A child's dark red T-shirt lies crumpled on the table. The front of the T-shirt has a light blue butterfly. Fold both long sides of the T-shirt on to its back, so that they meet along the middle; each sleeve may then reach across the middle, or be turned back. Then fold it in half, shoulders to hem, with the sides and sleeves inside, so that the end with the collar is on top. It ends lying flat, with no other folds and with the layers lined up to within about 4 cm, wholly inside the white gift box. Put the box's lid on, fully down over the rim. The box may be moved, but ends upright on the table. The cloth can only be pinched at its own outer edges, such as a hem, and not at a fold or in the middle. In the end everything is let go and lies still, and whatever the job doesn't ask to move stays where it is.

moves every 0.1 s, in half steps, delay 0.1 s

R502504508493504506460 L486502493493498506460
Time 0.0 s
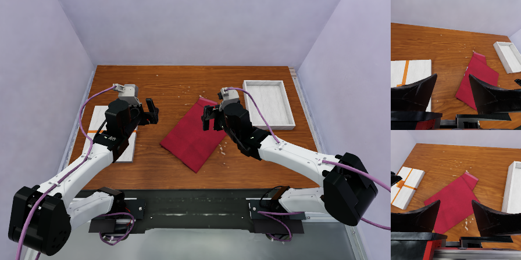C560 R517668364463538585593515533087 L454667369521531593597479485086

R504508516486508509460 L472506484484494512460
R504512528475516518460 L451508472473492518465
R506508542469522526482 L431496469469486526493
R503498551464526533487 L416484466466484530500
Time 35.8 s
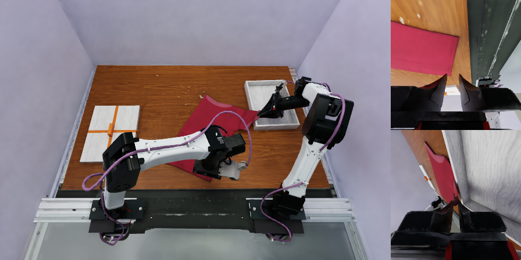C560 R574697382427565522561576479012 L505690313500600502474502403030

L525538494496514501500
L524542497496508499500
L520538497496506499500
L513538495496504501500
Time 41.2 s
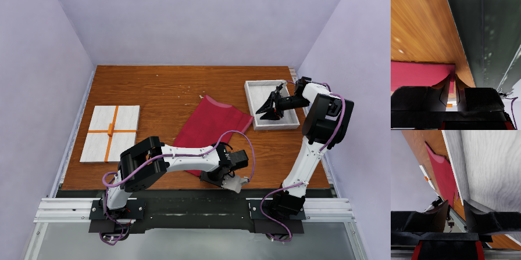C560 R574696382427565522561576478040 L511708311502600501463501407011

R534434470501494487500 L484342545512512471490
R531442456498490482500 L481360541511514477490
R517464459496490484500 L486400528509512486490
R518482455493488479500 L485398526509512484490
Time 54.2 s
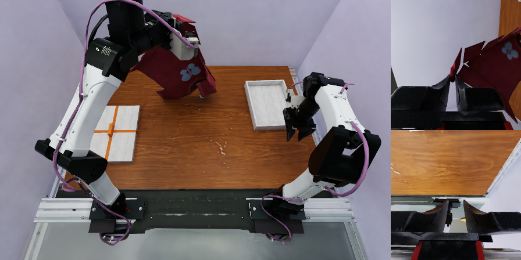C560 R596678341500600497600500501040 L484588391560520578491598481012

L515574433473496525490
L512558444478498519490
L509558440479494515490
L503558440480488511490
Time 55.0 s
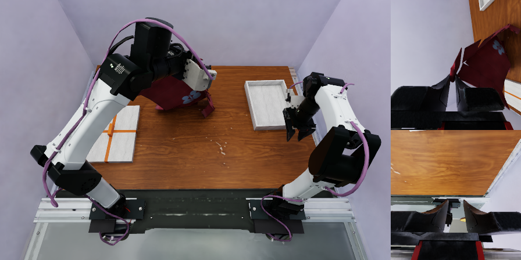C560 R596678341500600497600500501040 L493605374553544572477590462012

L506566435479482507490
L503556444483486506490
L501556444483484506490
L498560445483482506490
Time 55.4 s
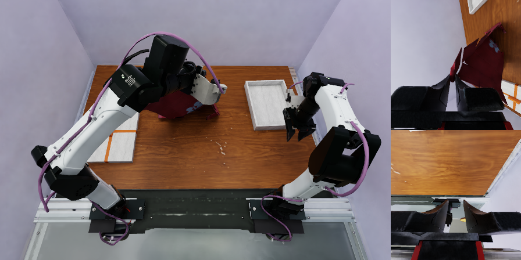C560 R596678341500600497600500501040 L497612366549551571476586455012

L502568438481482508490
L500556447483486508490
L500560447483486508490
L497564449483484508490
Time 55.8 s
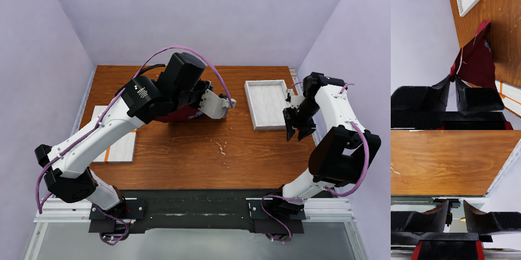C560 R596678341500600497600500501040 L501620357545557568476582447012

L503580444480484511490
L501566451484488510490
L501568452484488510490
L502576454484486512490
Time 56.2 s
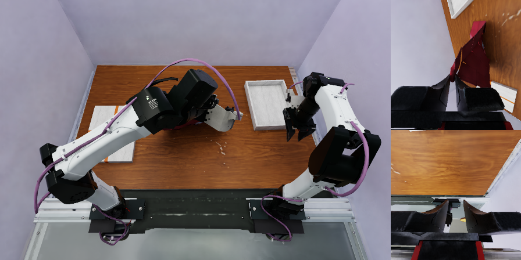C560 R596678341500600497600500501040 L504627350542563565476577441012

L508588445481486515490
L506576454483490516490
L508582455483490516490
L506590455482488519490
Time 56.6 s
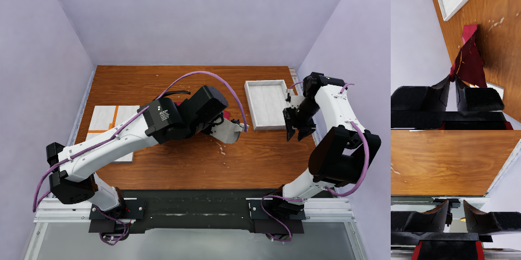C560 R596678341500600497600500501040 L507634343540567562476573436012

L508602447480486521490
L506588455484488518490
L504590454484488518490
L500588457484486518490
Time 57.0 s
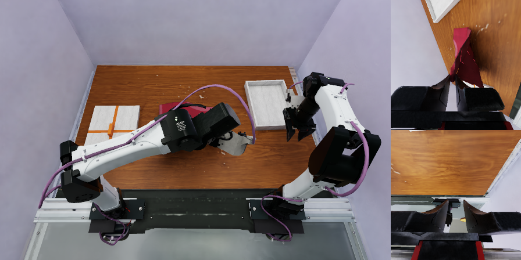C560 R596678341500600497600500501040 L511645335535574557475566430012

L504594448482484519490
L500586457484486520490
L498590455484486520490
L494590456484484518490
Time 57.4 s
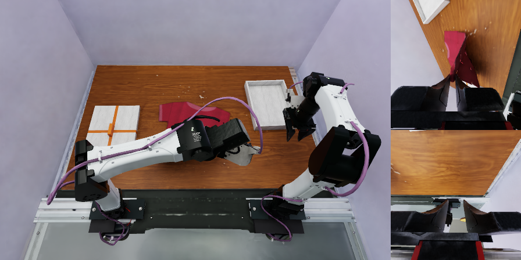C560 R596678341500600497600500501040 L515654329531579553476560424012

L498598449484482518490
L495586454486486520490
L495590452484486520490
L493590452484484520490
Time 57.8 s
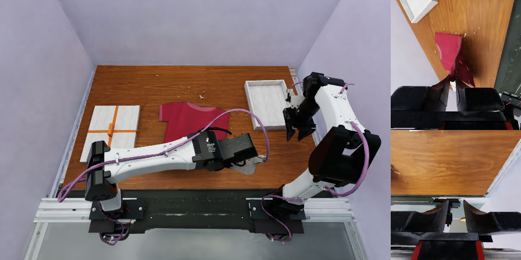C560 R596678341500600497600500501040 L518663323526583550479555419012

L496598448482482519490
L493588452484486518490
L492588448484486518490
L492586448483484516490
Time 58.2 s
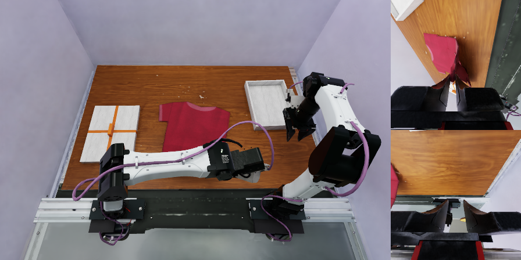C560 R596678341500600497600500501040 L521672318521586546482550415012

L497594443482484519490
L500602438482482519490
L502600438486480518490
L503582444489480513490
